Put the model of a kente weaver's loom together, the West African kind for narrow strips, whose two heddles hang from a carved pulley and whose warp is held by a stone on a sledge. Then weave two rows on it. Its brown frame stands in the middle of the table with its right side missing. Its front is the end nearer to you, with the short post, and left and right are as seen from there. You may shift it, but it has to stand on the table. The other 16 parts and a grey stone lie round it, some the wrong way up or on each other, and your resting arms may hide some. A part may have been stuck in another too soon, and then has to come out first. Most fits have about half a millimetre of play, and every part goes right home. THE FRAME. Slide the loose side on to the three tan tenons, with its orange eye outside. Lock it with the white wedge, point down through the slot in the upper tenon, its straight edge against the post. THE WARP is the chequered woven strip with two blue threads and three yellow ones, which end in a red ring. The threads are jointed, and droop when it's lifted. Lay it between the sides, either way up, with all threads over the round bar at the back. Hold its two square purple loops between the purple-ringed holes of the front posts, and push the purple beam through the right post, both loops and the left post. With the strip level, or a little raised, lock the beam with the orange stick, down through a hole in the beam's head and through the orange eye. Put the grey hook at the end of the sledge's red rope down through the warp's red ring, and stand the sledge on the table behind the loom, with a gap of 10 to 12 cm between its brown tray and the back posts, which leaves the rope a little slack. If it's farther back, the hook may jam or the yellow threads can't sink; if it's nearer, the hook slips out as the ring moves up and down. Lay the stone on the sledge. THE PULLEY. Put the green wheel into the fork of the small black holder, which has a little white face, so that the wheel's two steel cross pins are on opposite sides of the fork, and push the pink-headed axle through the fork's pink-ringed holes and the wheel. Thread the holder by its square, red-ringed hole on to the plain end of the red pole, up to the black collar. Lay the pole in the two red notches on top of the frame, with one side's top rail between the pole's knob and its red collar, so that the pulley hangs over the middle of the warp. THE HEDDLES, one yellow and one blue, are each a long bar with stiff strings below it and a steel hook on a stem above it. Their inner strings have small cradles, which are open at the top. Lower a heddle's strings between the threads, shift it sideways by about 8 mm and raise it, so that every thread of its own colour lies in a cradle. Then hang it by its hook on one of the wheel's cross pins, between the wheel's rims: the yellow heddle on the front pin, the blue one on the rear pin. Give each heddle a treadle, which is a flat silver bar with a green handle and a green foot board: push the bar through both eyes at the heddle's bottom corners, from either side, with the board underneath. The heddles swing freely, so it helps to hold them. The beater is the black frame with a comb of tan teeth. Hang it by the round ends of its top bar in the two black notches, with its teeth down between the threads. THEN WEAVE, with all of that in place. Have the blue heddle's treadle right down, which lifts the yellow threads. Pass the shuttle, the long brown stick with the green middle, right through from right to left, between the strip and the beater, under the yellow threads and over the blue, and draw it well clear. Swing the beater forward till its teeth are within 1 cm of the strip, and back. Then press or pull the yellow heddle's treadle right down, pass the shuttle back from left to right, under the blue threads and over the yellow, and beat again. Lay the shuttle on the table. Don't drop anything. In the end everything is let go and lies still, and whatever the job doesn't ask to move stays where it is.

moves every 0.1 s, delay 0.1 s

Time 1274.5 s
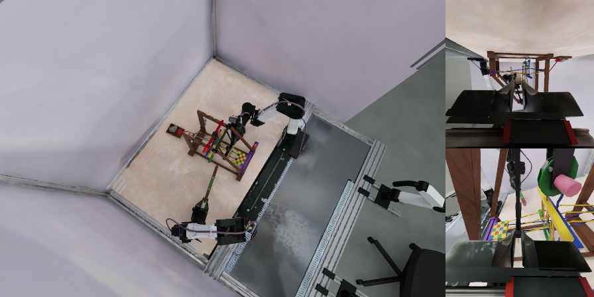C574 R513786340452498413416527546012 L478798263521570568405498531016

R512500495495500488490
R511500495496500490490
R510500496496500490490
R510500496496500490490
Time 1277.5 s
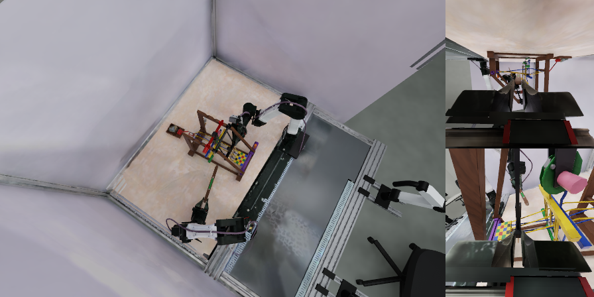C574 R514786339451499413416530546012 L478798263521570568405498531016

R483507508507499511490
R486505507506499509490
R488504507505499508490
R488504507505499508490
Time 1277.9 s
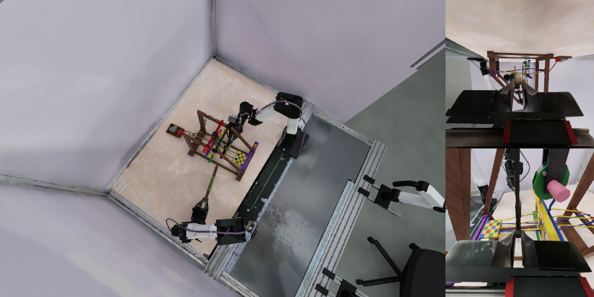C574 R509787342451499413413514548012 L478798263521570568405498531016

R489504505504499506490
R490503505504499506490
R491503504504499505490
R491503504504499505490
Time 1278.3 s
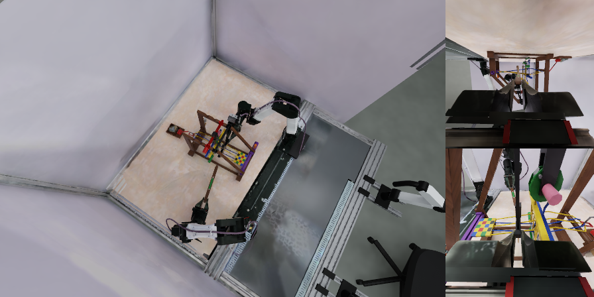C574 R506787343451498413413505548012 L478798263521570568405498531016

R493503503503499504490
R493503503502499503490
R495503503
R497503502
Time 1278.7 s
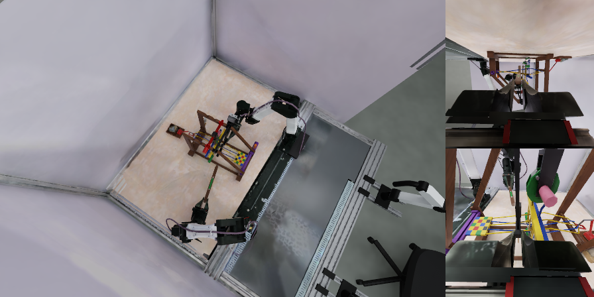C574 R504787344452498413413500548012 L478798263521570568405498531016

R498502501
R498502500
R498503500
R498503501
R498502501
R498502501
R499502500501499500514
R500501500501499500509
R500501500501499500508
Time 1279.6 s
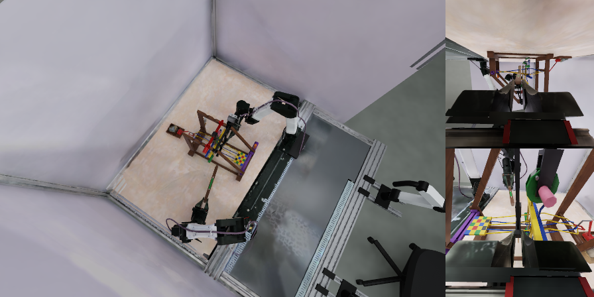C574 R504788344452499412412499548017 L478798263521570568405498531016

hold
R502500504
R504502507
R504502508
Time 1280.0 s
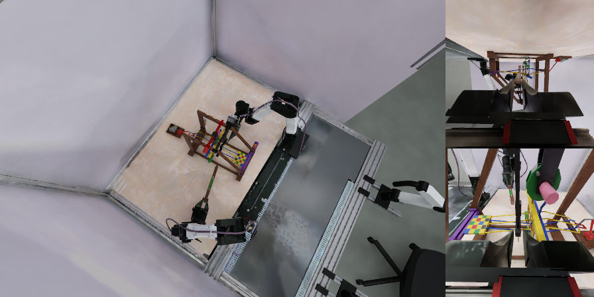C574 R504789345452499412412499548021 L478798263521570568405498531016

R505503509
R505501507
R505501507
R505501507
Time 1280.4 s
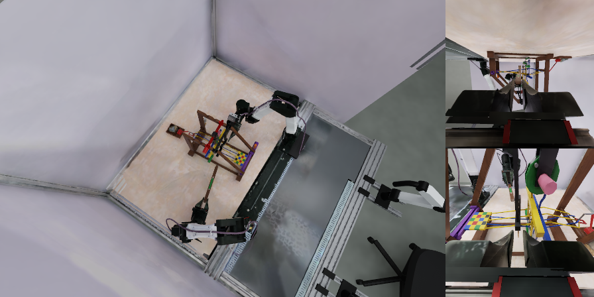C574 R505791347451500413413501549021 L478798263521570568405498531016

R505501508
R504500507
R503498505501499503500
R502496502501499503500
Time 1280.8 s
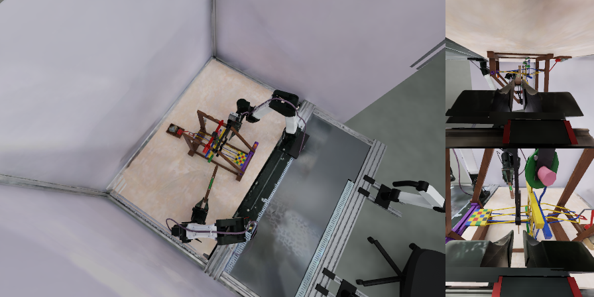C574 R506792349451500413413502549021 L478798263521570568405498531016

R501495501501499503500
R501495501501498503500
R500495501501498503500
R500495501
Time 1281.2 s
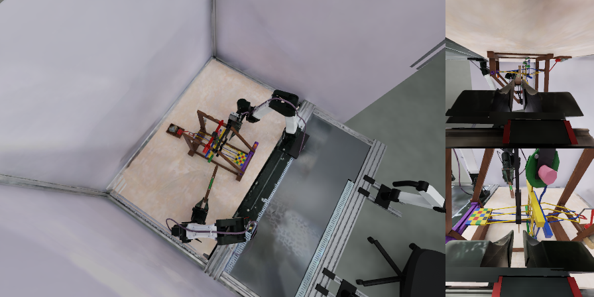C574 R507792349451499413413502549021 L478798263521570568405498531016

R500495502
R499494502
R499494502
R499494502
R499494502
R499494502
R499494502
R498495502
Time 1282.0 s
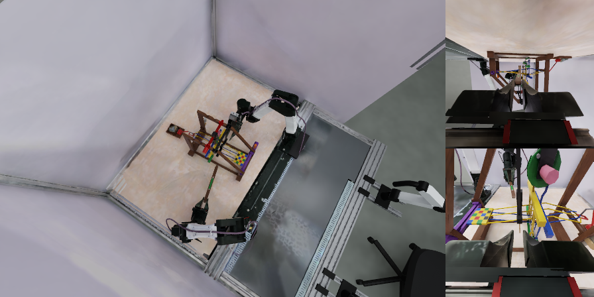C574 R507792349452499412412502548021 L478798263521570568405498531016

R498495501
R497495501
R497495501
R497495501
R497495501
R497495501
R497495501
R498496501
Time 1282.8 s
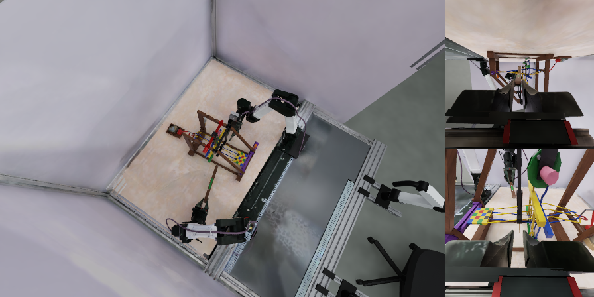C574 R507792349453499412412501547021 L478798263521570568405498531016

R499497500
hold
hold
R496504503501507499479
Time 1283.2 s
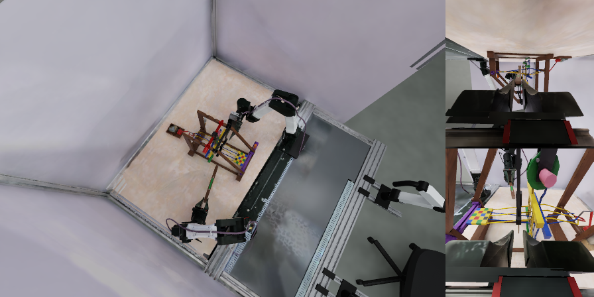C574 R507792350453499412412500547021 L478798263521570568405498531016

R491510506502514497479
R487514507503519496488
R487517506503521494500
R490512505503517495500
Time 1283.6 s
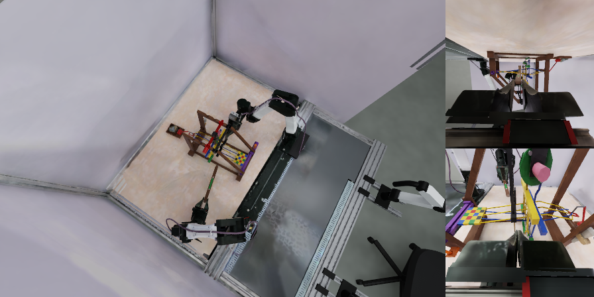C574 R505793351446500416416499554000 L478798263521570568405498531016

R490509501503515496500
R491508498502513496500
R493508496502513496500
R496506496501510496500
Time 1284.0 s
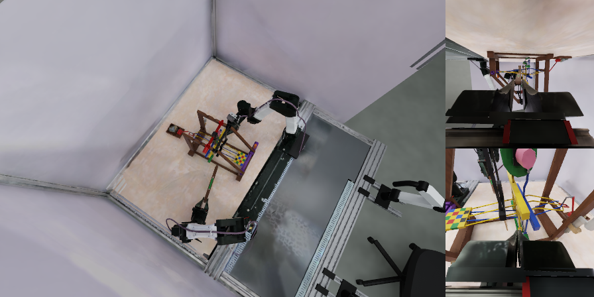C574 R501797353433505426426499567000 L478798263521570568405498531016

R496504497501509497500
R495502497502509497500
R494503496502510497500
R495503495501509497500
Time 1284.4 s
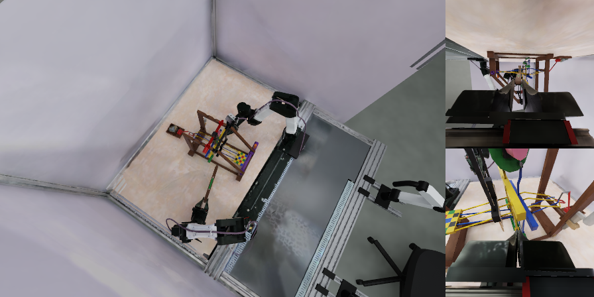C574 R499798353428507431431500572000 L478798263521570568405498531016

R498503496501507498500
R501503498500505498500
R503502497500503498500
R504501496
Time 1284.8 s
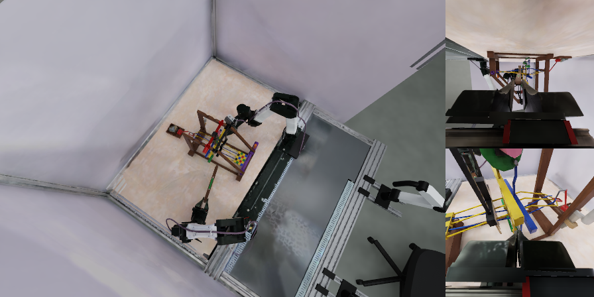C574 R497799353424509436435499576000 L478798263521570568405498531016

R504500495
R504500495
R504500495
R504500495
R504500495
R504500495
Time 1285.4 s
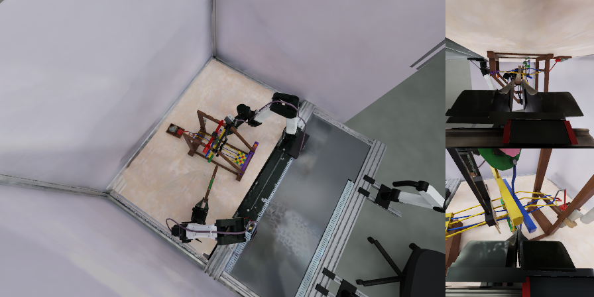C574 R496799353423509436436500577000 L478798263521570568405498531016

R504500495
R503500496
R502500498
hold
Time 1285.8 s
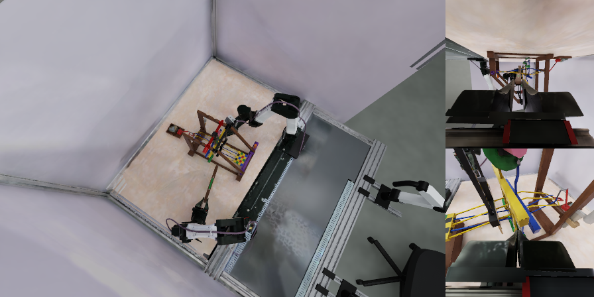C574 R497799352423510437436500577000 L478798263521570568405498531016

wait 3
R499502498
R499503497
R498506496
R498508496
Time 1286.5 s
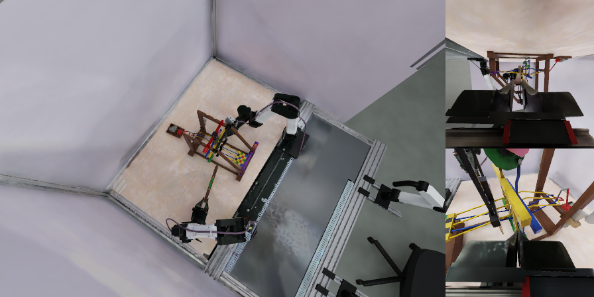C574 R497799351423510437436500577000 L478798263521570568405498531016

R499510497
R501513498
R502516499
R502518499
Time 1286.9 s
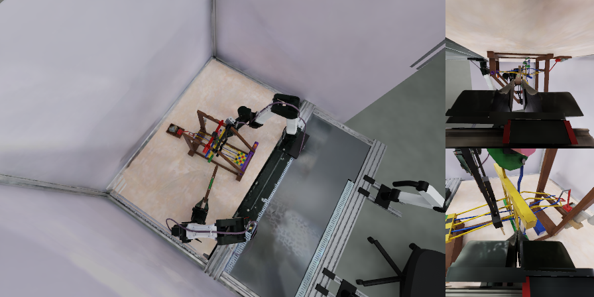C574 R498800350423510437436499577000 L478798263521570568405498531016

R501517499
R500516499
R500516499
R499516500
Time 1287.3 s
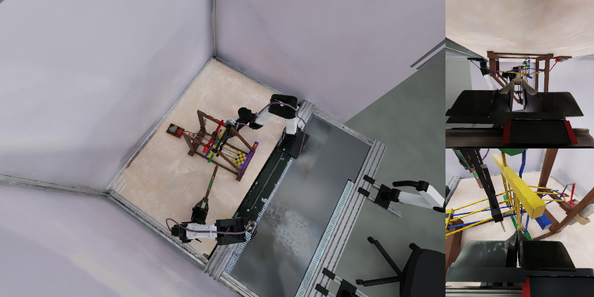C574 R499803350423511437436500577000 L478798263521570568405498531016

R498516500
R497516501
R497513501
R496512501
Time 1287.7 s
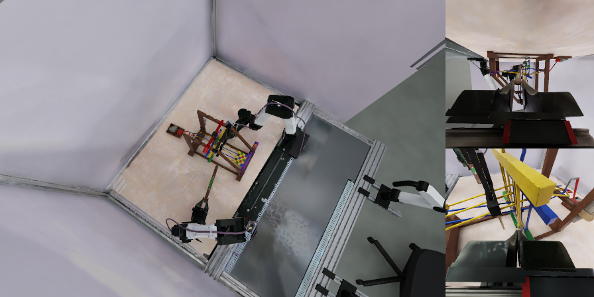C574 R499807350423511437436500577000 L478798263521570568405498531016

R495511502
R495512502
R494512503
R494508503
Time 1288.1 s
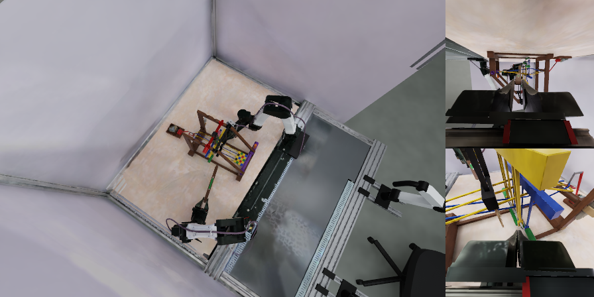C574 R499809350423511437436501577000 L478798263521570568405498531016

R494504503
R494502503
R494502503
R494502503
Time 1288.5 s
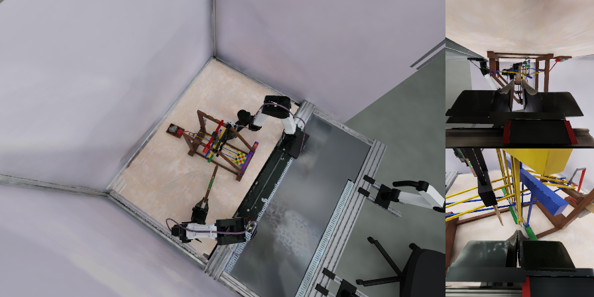C574 R499810350423511437436501577000 L478798263521570568405498531016

R494502503
R494503503
R494503503
R494503503
R494503503
R494503503
R496502503
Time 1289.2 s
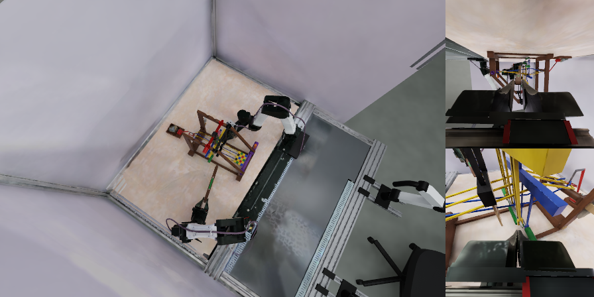C574 R498810350423511437436501577000 L478798263521570568405498531016

R497500502
R499498502
R499498502
hold
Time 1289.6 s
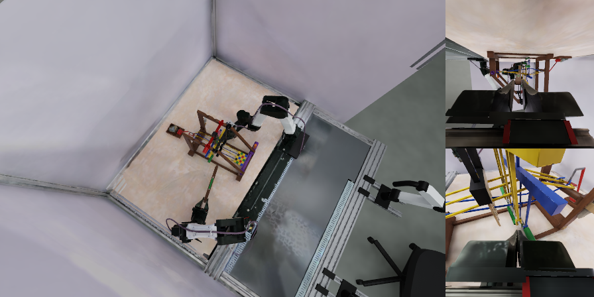C574 R497811350423511437436500577000 L478798263521570568405498531016

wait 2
R504497505500500500515
R509494508500500500515
R512491509499498500513
R515488510499496500500
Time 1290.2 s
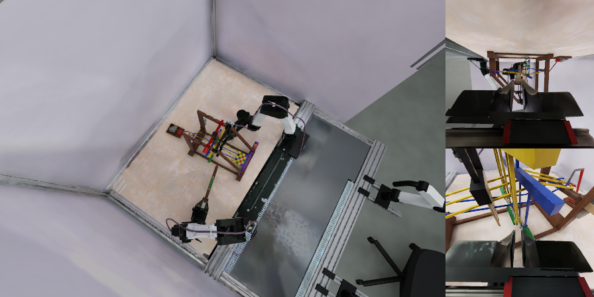C574 R497811351423510437436500577013 L478798263521570568405498531016

R514485507499492500500
R513484502499488500500
R509485498499485500500
R504485497499482501500
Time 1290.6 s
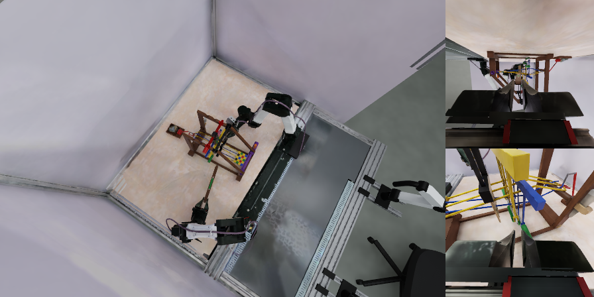C574 R500808354427509433433502574014 L478798263521570568405498531016

R502487497499481502500
R503491497499481501500
R506498497498481500500
R507505496498481498500
